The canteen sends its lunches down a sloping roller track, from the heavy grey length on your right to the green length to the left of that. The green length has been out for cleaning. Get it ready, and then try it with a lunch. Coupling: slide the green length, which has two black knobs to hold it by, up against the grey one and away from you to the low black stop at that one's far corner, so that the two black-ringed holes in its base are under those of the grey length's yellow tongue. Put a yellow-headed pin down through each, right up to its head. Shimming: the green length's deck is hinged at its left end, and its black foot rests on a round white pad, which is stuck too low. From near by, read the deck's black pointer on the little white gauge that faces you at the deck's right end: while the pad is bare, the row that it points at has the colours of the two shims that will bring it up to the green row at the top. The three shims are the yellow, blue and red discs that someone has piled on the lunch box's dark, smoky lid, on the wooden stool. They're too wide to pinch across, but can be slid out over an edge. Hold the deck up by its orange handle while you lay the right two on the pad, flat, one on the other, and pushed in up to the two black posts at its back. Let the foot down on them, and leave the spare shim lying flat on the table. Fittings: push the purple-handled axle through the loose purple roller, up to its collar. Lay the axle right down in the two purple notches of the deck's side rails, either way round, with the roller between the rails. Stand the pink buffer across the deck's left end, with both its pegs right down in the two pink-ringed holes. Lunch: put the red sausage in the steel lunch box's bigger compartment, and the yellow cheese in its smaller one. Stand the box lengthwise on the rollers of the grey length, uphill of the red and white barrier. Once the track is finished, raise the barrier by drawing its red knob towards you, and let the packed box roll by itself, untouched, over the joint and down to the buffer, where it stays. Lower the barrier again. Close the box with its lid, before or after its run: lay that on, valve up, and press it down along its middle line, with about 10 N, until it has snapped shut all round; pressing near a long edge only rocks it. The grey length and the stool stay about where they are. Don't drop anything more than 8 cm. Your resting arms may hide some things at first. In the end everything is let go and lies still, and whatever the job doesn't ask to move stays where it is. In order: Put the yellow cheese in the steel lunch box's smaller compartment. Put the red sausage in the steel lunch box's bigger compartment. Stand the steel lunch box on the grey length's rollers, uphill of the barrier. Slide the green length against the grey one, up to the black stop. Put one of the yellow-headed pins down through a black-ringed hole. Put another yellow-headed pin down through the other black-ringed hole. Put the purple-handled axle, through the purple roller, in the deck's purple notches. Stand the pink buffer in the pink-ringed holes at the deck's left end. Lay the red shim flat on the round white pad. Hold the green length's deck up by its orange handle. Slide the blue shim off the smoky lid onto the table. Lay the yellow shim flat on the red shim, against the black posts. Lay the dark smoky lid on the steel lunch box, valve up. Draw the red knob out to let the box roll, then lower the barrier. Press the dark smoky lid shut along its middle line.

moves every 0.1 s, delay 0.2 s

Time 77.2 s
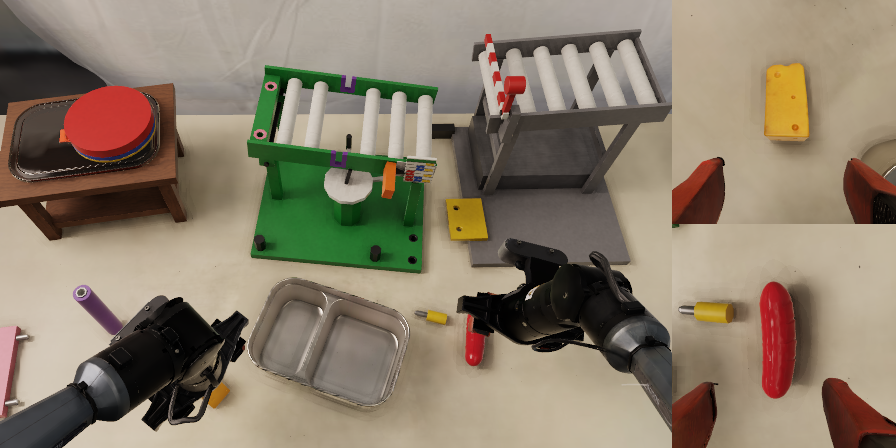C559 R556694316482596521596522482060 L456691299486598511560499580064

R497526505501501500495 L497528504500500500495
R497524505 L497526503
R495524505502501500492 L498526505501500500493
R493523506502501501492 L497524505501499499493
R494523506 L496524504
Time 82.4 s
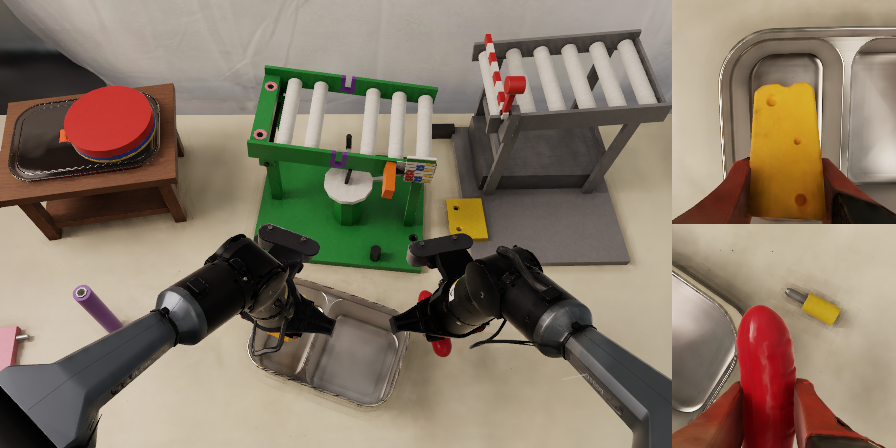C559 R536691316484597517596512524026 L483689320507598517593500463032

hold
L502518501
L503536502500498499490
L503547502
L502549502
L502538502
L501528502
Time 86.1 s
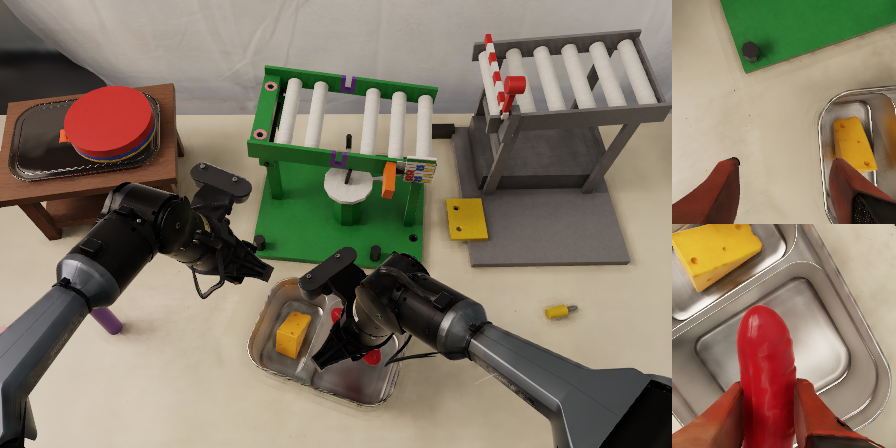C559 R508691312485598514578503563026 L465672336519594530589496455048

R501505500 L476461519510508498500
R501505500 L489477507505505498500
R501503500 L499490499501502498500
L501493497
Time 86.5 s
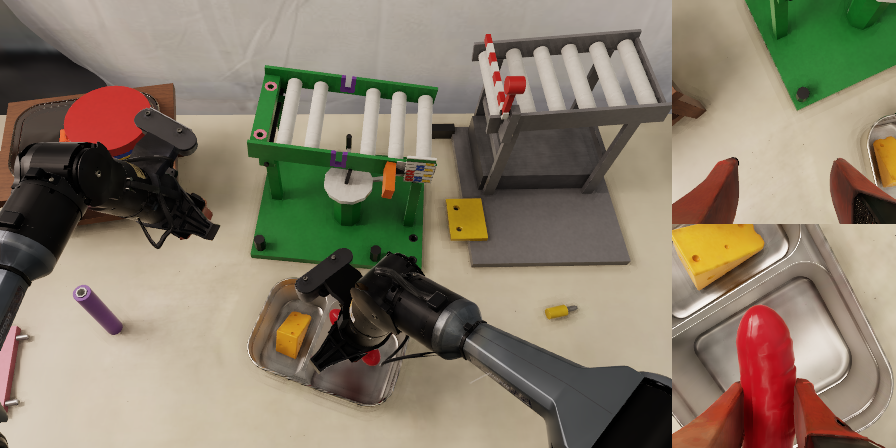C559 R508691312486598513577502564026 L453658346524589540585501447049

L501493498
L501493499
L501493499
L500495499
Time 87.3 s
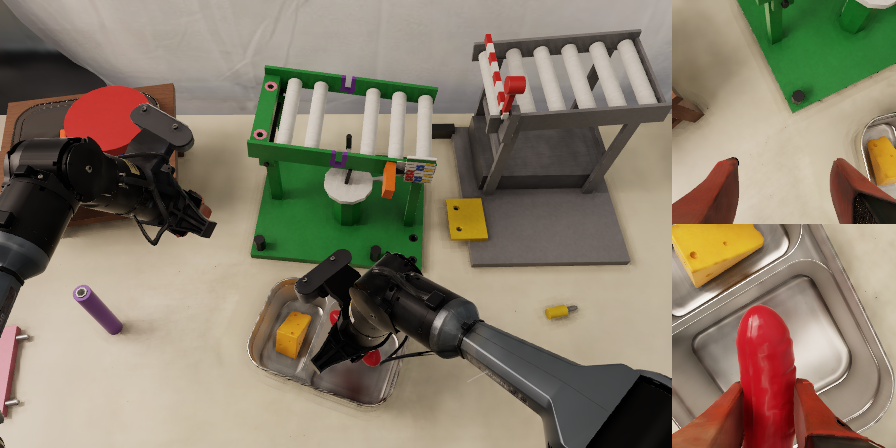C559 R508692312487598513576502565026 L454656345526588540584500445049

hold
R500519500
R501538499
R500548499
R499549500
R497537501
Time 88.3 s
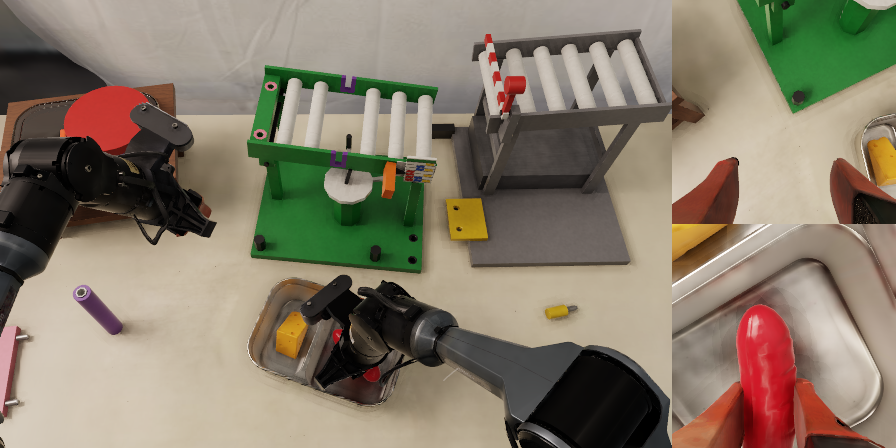C559 R509710312488599512576501564026 L454656345526588540584500445049

R499502499
R499502499
R499502499
hold
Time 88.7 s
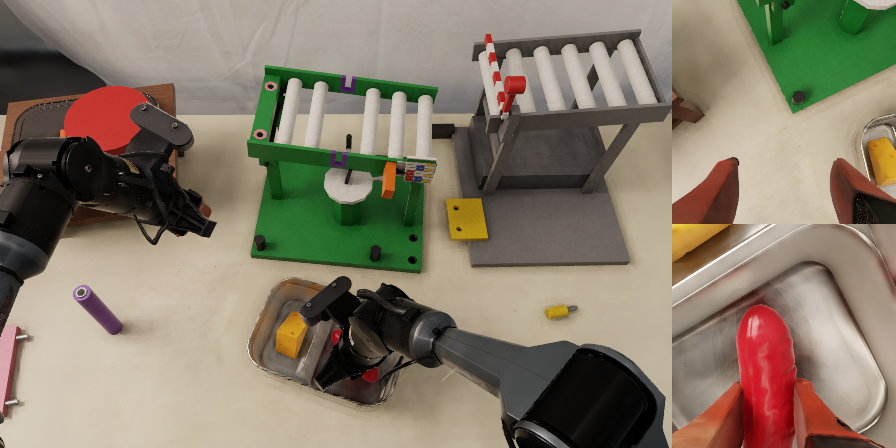C559 R509711312487598513576501565026 L454656345526588540584500445049

hold
hold
hold
R500500500500500500514
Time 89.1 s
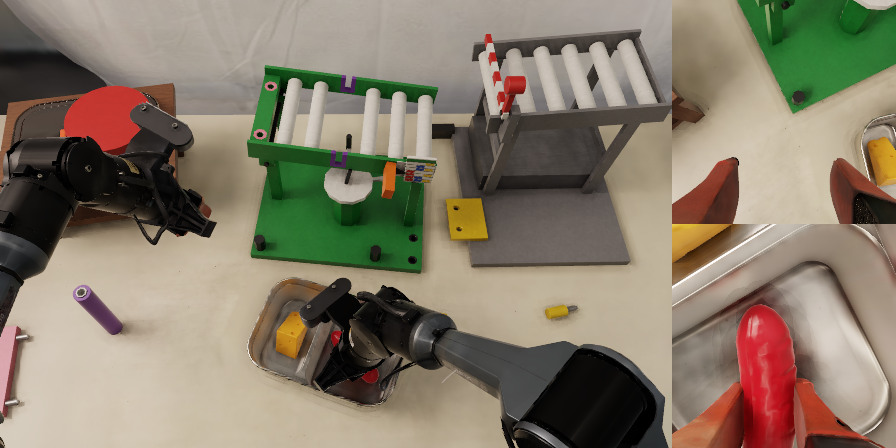C559 R509711312487598513576501565026 L454656345526588540584500445049

R500500500500500500513
R500500500500501500510
hold
hold
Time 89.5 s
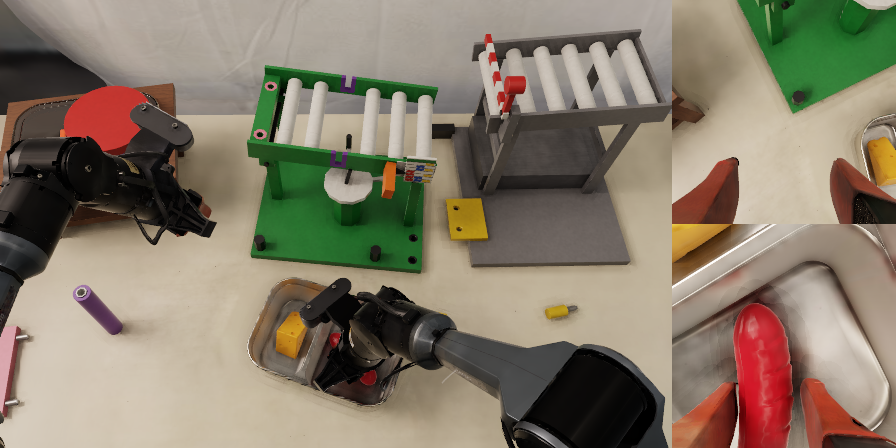C559 R509711312487598513576501565037 L454656345526588540584500445049

hold
R501481500
R501463499
R497455500499506500500
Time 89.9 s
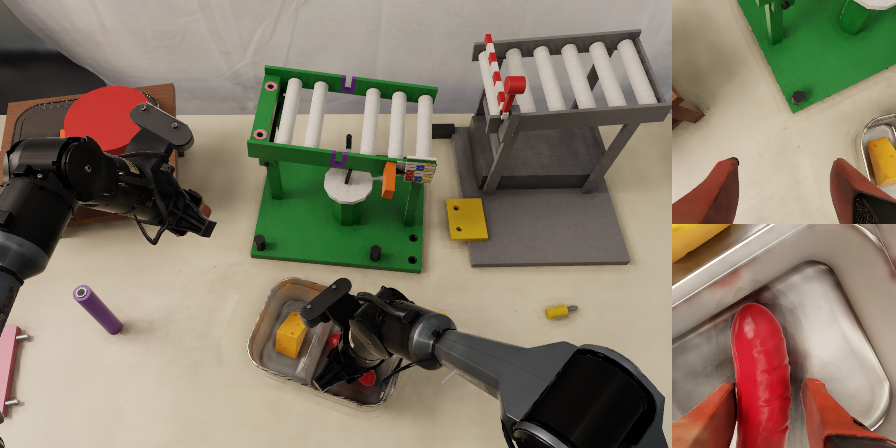C559 R509711312487598514577501564037 L454656345526588540584500445049

R494455501499512500500
R489471502498523500494
R487485502498532499494
R484494502499538499493
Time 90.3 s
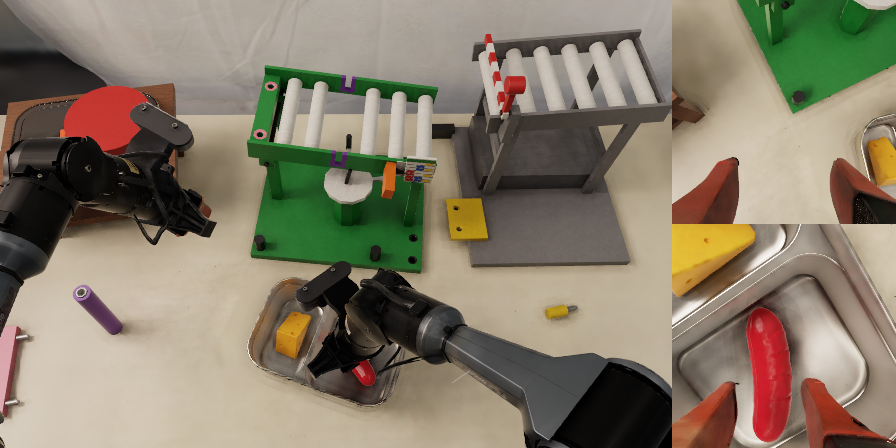C559 R507699312488598514582502558036 L454656345526588540584500445049

R483500502499541498500
R483502503501542498494
R484501504502543499495
R484501504504543500500
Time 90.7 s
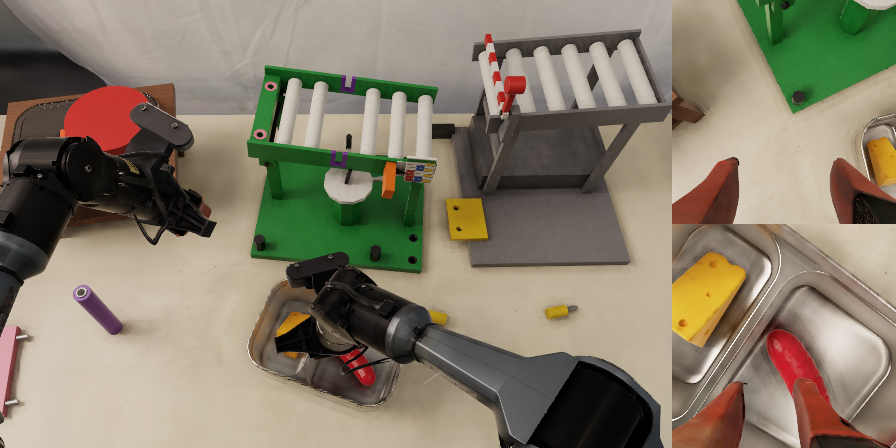C559 R500697313494598519598502521028 L454656345526588540584500445049

R484501505505543501500
R491500503504529500500
R498499501502516499500
R503498500500505498500
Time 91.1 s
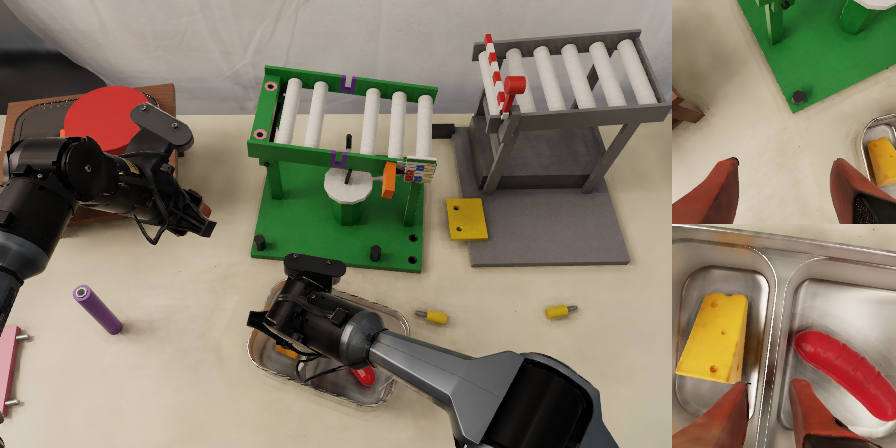C559 R493699314503597524597503475024 L454656345526588540584500445049

R503498501
R503498500
R503498500
R503499500
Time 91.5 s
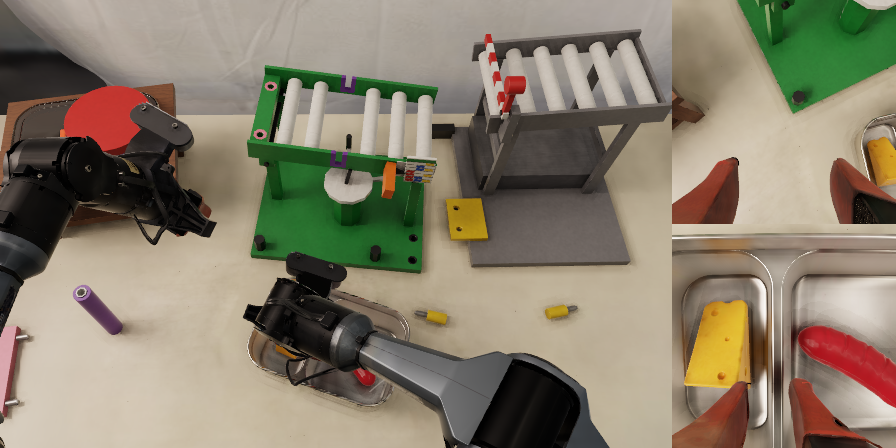C559 R492699314505597525594503467024 L454656345526588540584500445049

R502499500
hold
hold
hold
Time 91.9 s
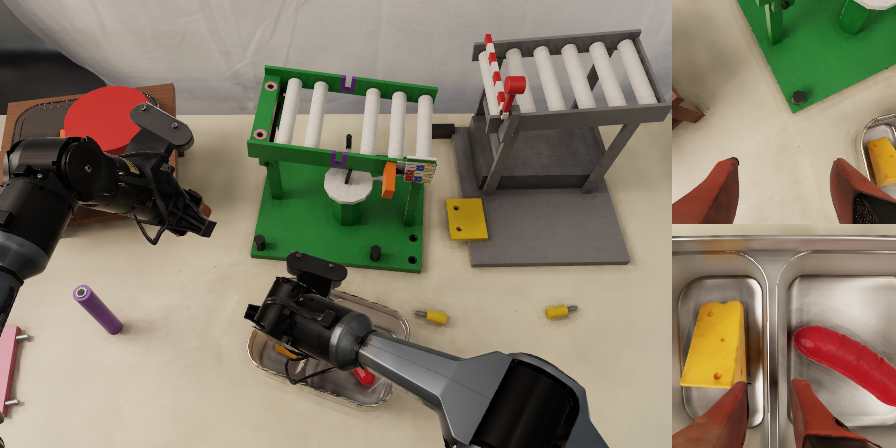C559 R493698314507597525594502466024 L454656345526588540584500445049

hold
R501507503
R502513505
R502517507501501500500
R502517507
R502513505
R501511504
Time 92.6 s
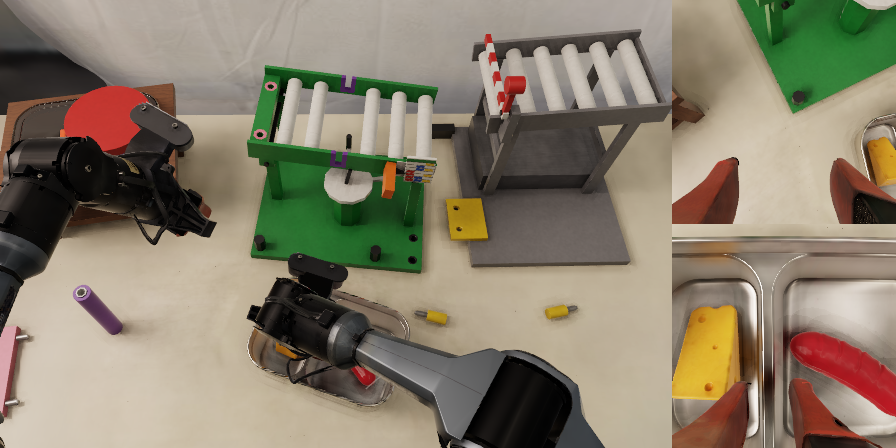C559 R494701315508597524594500466024 L454656345526588540584500445049

R501510504
R501511504
R501512503
R501512503
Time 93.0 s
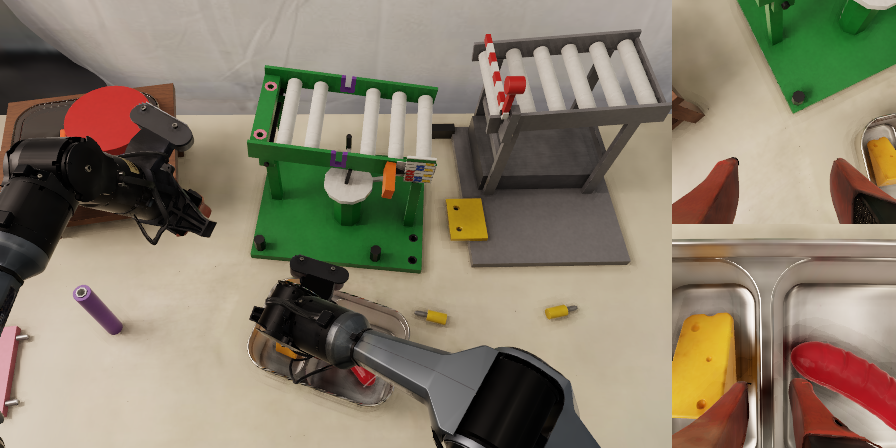C559 R494704316509596525594500466024 L454656345526588540584500445049

R500509502500501501487
R500505502500501501487
R500503502500501502494
R500502502
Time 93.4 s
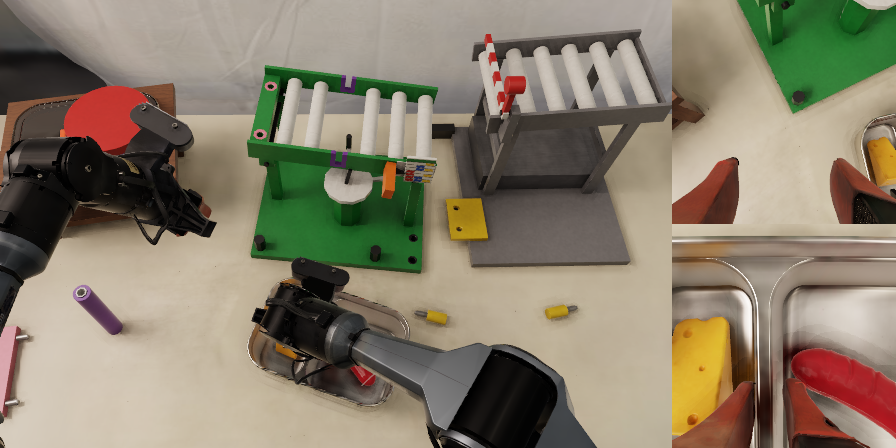C559 R494707316509596525594500466015 L454656345526588540584500445049

R501502501
R500503501
R500502500500500501488
R500501500500500500488
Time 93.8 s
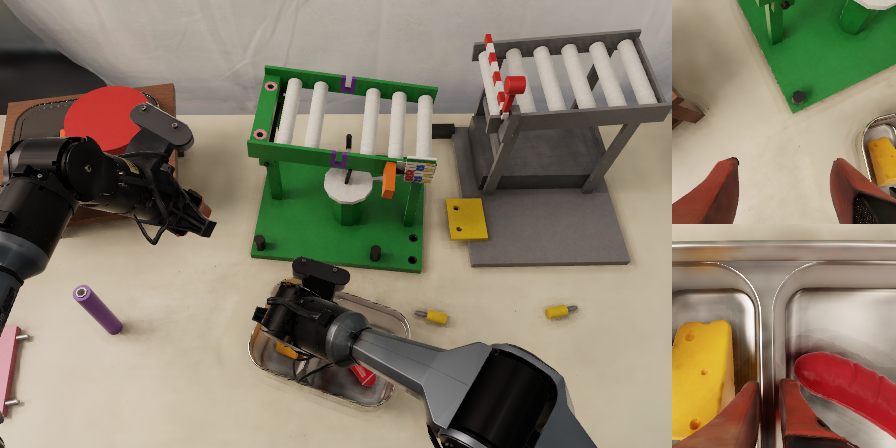C559 R494707317508596525594501466012 L454656345526588540584500445049

R500501499500500500489
R500501499500500500489
R500501499500500500489
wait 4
R500496500
R500491500
R500492500500493500490
R499493500500485500490
R499493500500479500490
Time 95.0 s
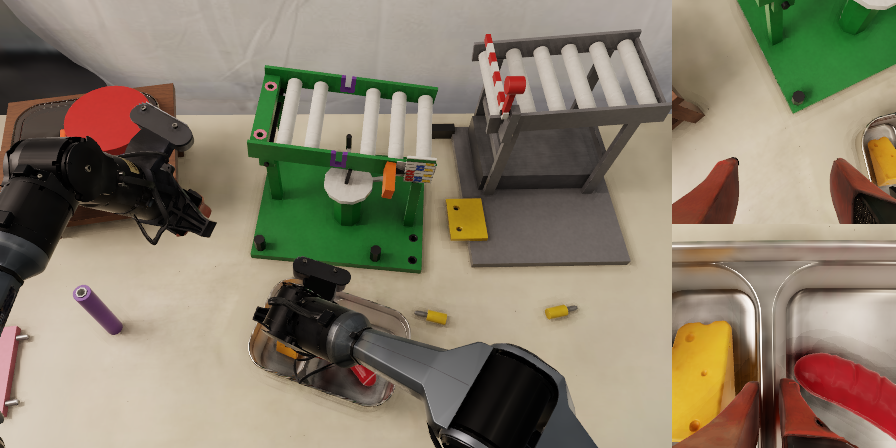C559 R494708317508596525594501466012 L454656345526588540584500445049

R498493500501476500490
R497493500501475500490
R496493500501475500490
R496493500500475500490
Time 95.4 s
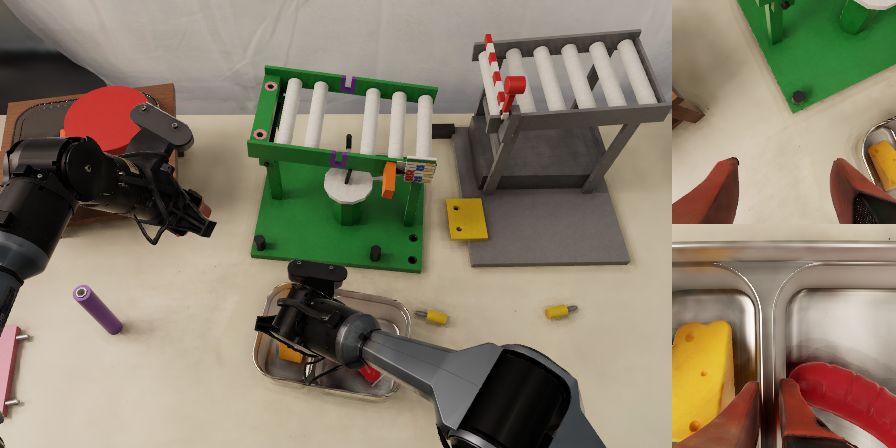C559 R495708317503597526599501485012 L454656345526588540584500445049

R496493501500475501490
R496493500501475501490
R496493500501475501490
R496493500501475501490
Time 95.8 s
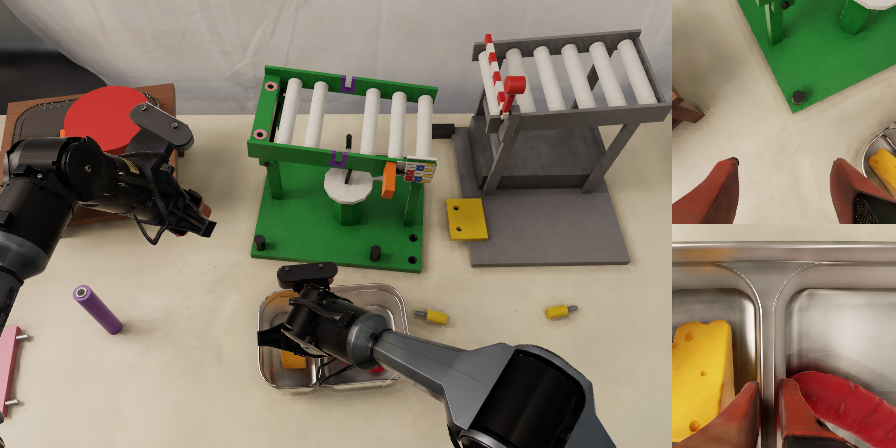C559 R495708317497597525599500511012 L454656345526588540584500445049

R496493501501475501490
R496493501501475501490
R495493501501475501490
R495493501501474501490
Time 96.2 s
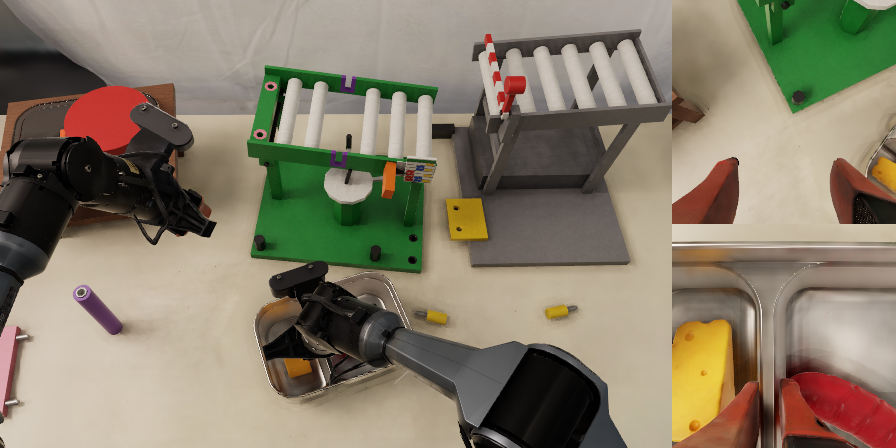C559 R495708317490597523593501537012 L454656345526588540584500445049

R496493501502474501490
R496493500502475501490
R496493500502475501490
R496496501501482501490
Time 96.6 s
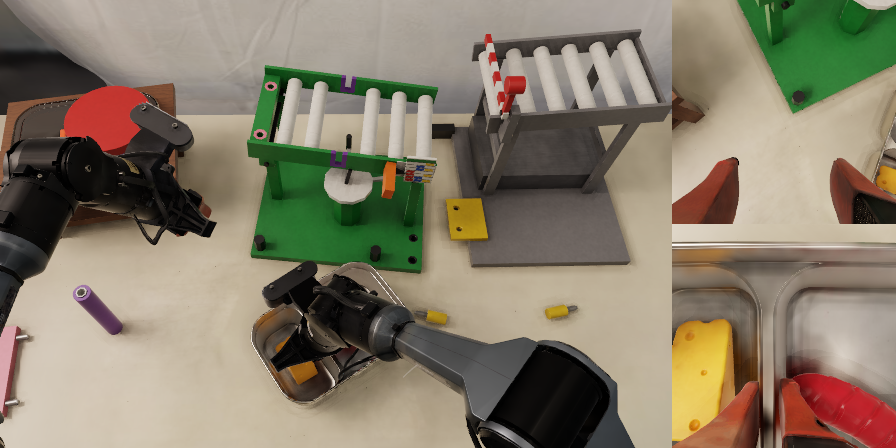C559 R495708317484597519580501560012 L454656345526588540584500445049

R496499502501490501490
R496502502501495501490
R497501502
R497501502
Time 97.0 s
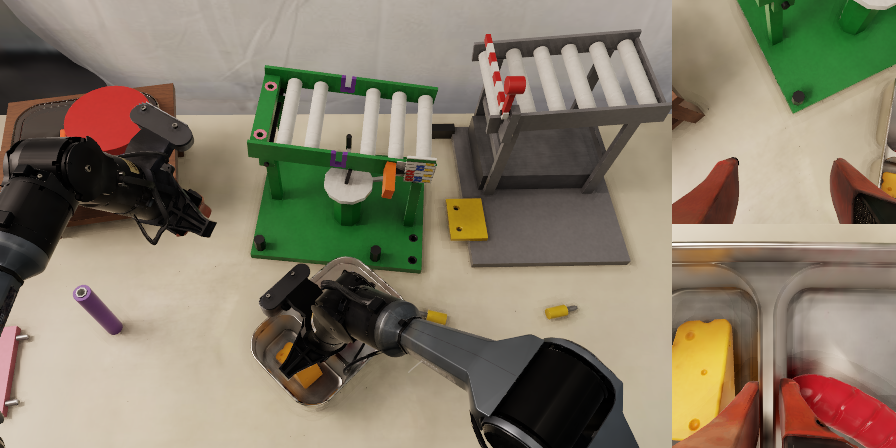C559 R495708317481597516569502572012 L454656345526588540584500445049

R497501502
R497501502
R497501502
R497501502
R497501501
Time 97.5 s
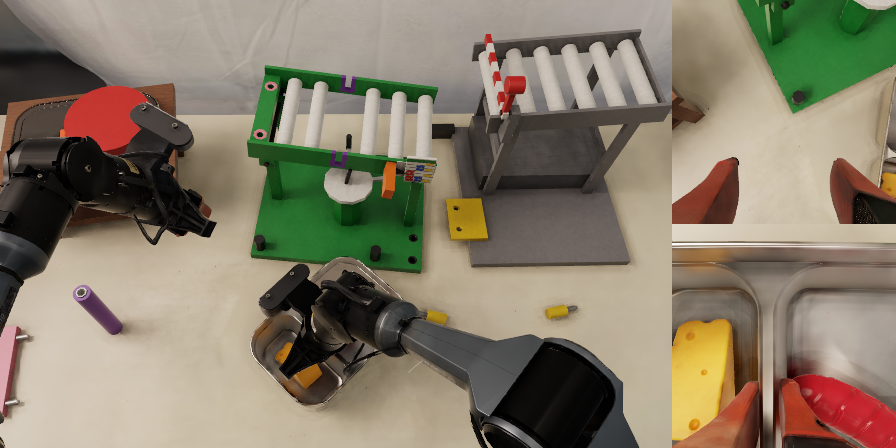C559 R494708317481597516569502573012 L454656345526588540584500445049

R498500501
R498500501
hold
R499500501500500500514
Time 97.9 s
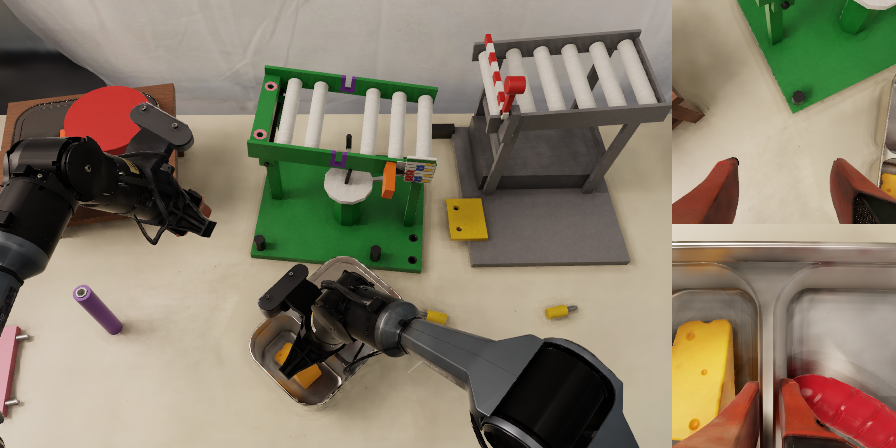C559 R494708317480597516568502574012 L454656345526588540584500445049

R499500501500500500510
R499500501500500500507
R500497500
R500496500
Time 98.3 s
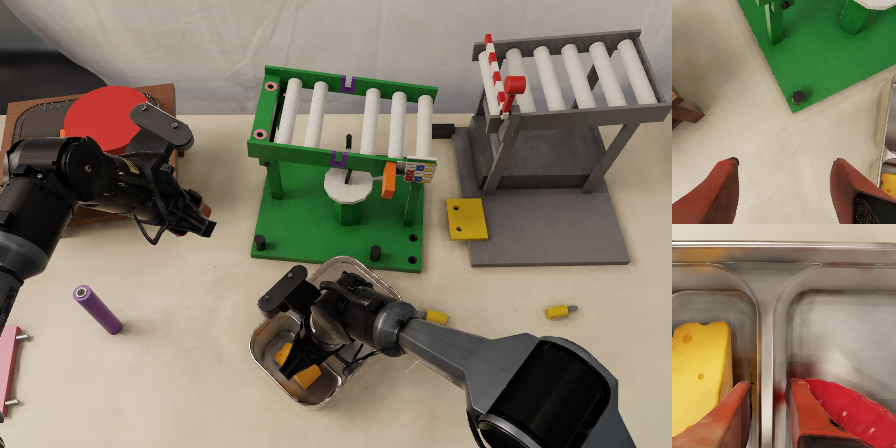C559 R494709317480597516567502574021 L454656345526588540584500445049

R500496500
R500496500505501506500
R500496500510501511500
R500497500514501515500
R499497501515501516500
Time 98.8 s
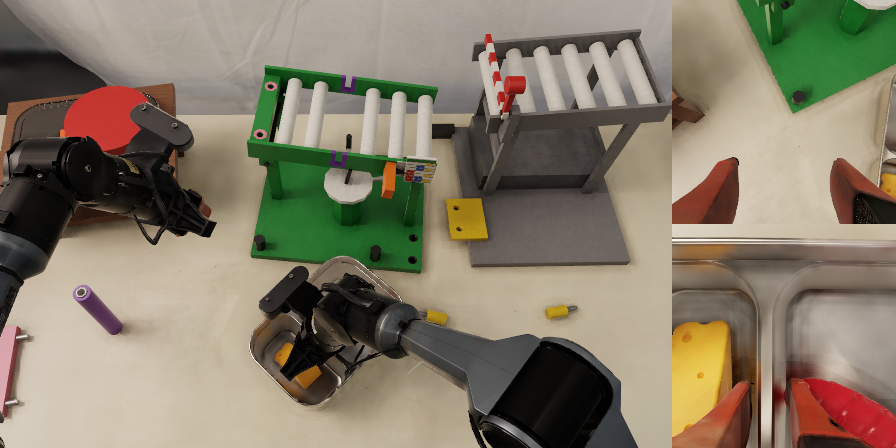C559 R494709317478596518567502574021 L454656345526588540584500445049

R497496500516501517500
R497496500516500517500
R497495499515500518500
R497495499516500517500
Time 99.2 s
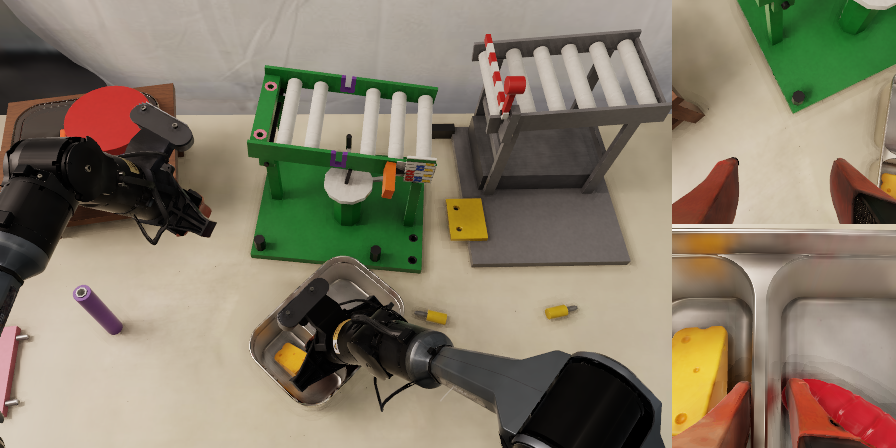C559 R495709317462587533568501574021 L454656345526588540584500445049

R497494498515500518500
R497493499516499517500
R497494499511500512490
R497497499506500507490
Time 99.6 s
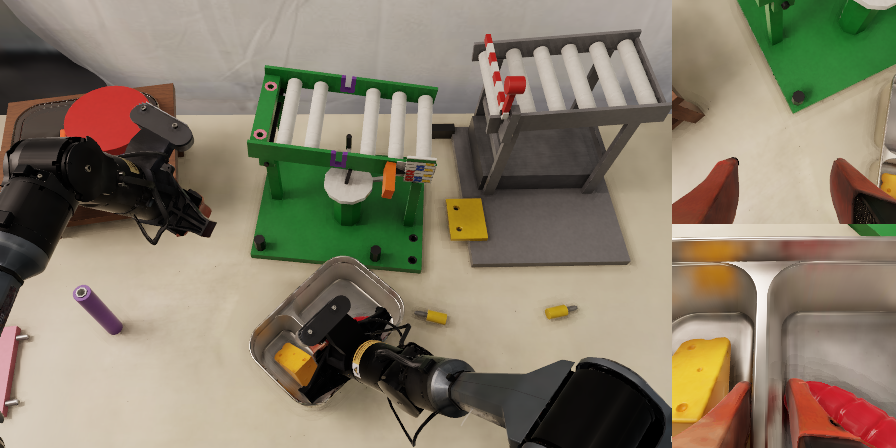C559 R495708317448572546568502574021 L454656345526588540584500445049

R498500498502500502495
hold
R500502498
R500502498
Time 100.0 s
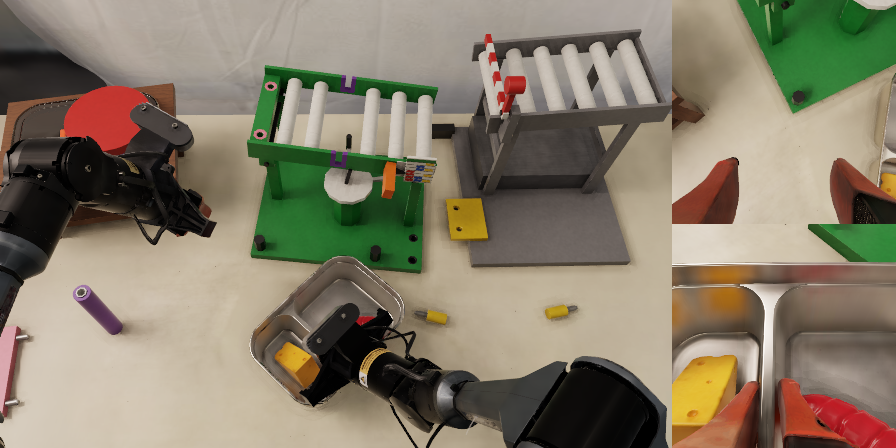C559 R493706318442563551567502574012 L454656345526588540584500445049

R500502498500499500488
R500502499500499500488
R500502499500500500490
R501502499500500500490
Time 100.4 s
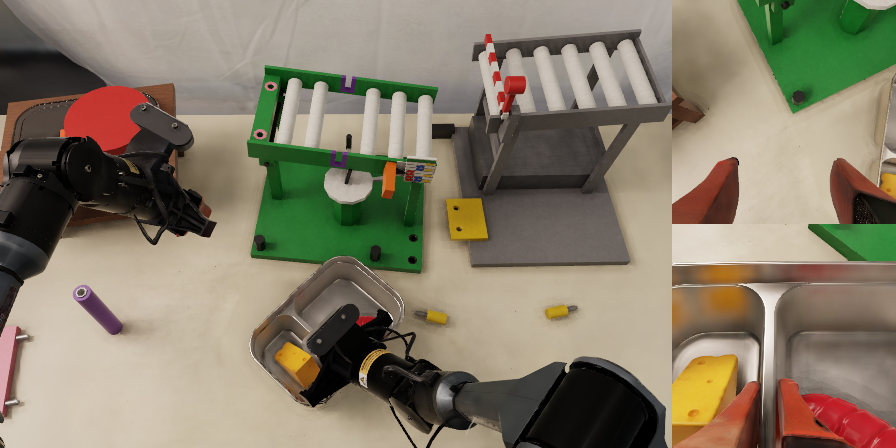C559 R493707318442563551567502574011 L454656345526588540584500445049

R500502499500500500490
hold
hold
hold
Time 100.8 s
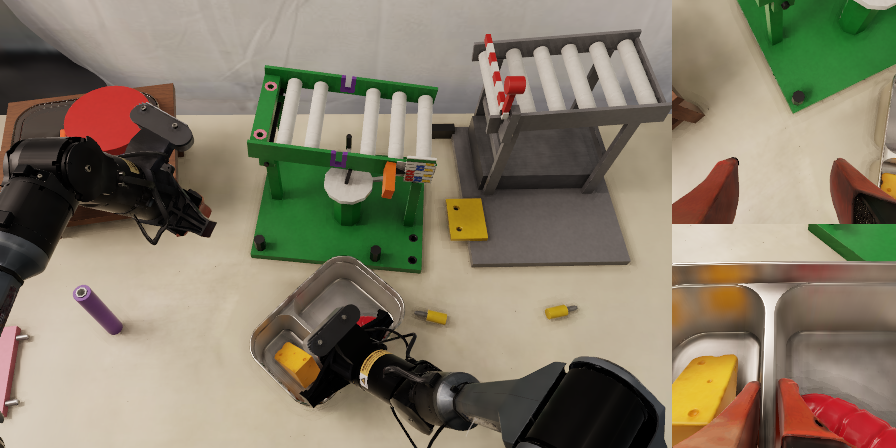C559 R493706318441563552567502574011 L454656345526588540584500445049

hold
R508480502500501500490
R516458504500503500490
R532448508500507500490
R542440516502511502490
R549441520504514503490
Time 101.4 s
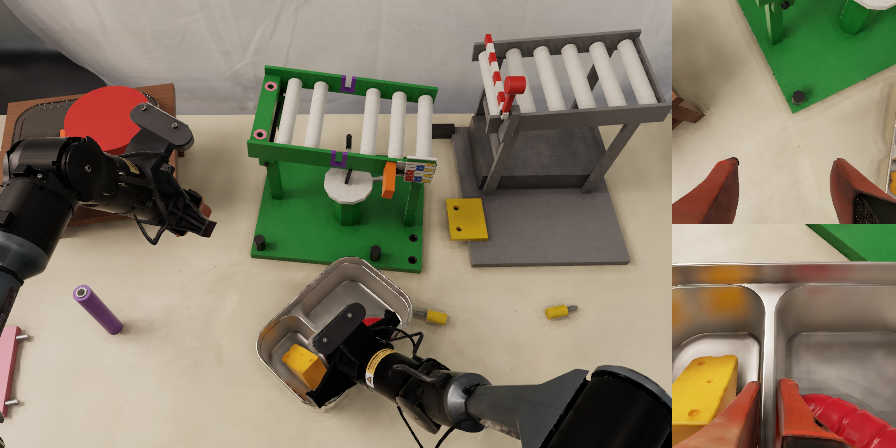C559 R498703317445566551569502572011 L454656345526588540584500445049

R553445520504515503490
R555447520504516503490
R556448520504518503490
R556448520504518503490
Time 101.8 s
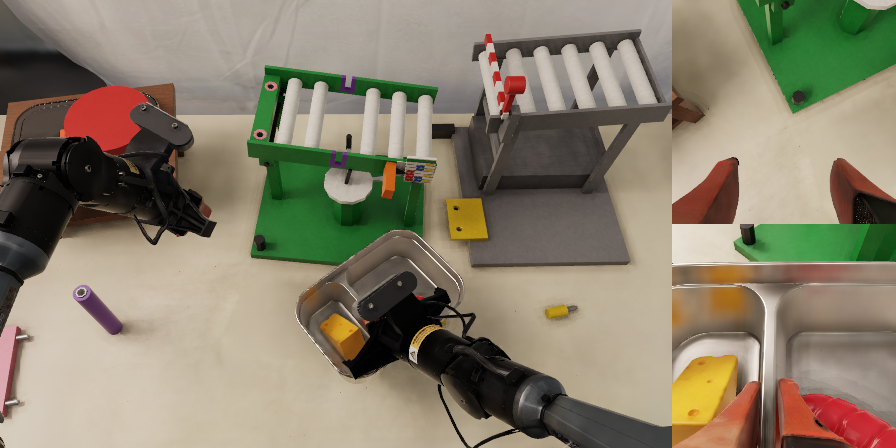C559 R514688322453566559579502561011 L454656345526588540584500445049

R556447521505519502490
R556444522506519502490
R557442522507520503490
R558442522507519502490
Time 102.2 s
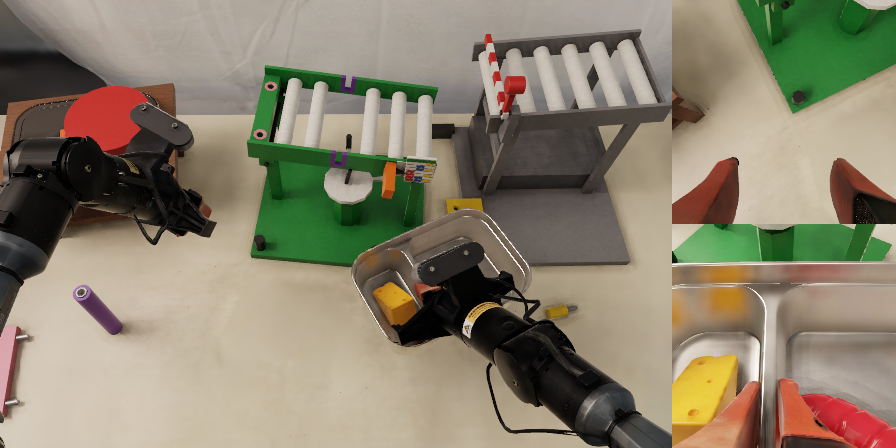C559 R533677328467566567590502543011 L454656345526588540584500445049

R558443522507519501490
R557443522507519501490
R557443522507519501490
R558444524507519501490
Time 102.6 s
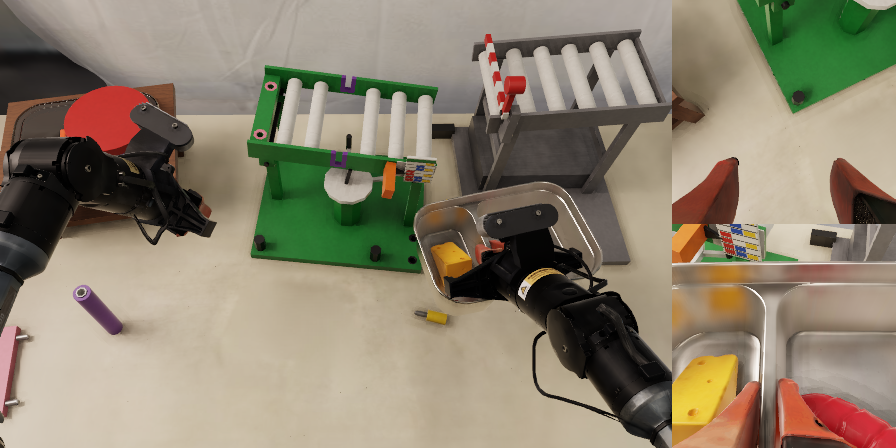C559 R552665335482566573598502522011 L454656345526588540584500445049

R559445526507518500490
R557450531506515499490
R555452534506513498490
R547457543506509497490
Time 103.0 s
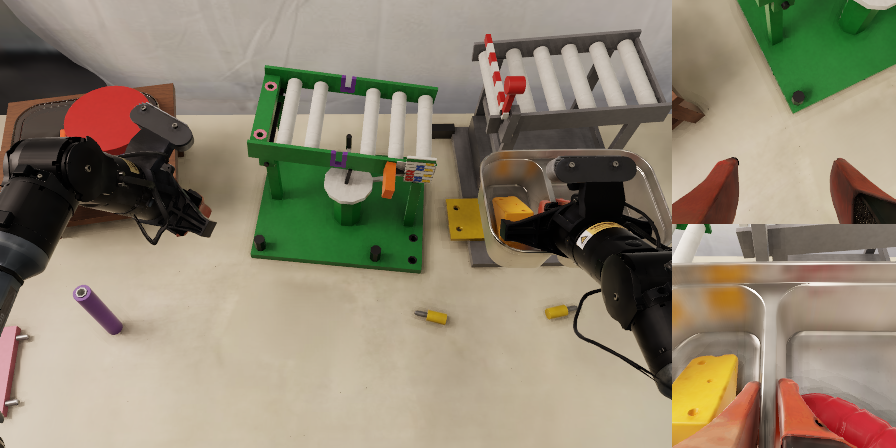C559 R573651345500564577600502498011 L454656345526588540584500445049

R540460551506506496490
R529465559506501496490
R520468563507498496490
R511471565507496496490
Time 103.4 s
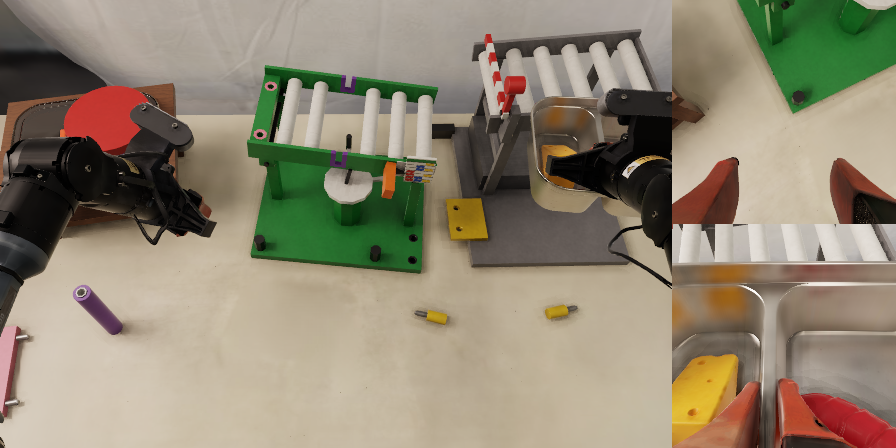C559 R585645359507564577600499491011 L454656345526588540584500445049

R504472565507495496490
R500474565507494496490
R496477564507494496490
R494486561507493497490
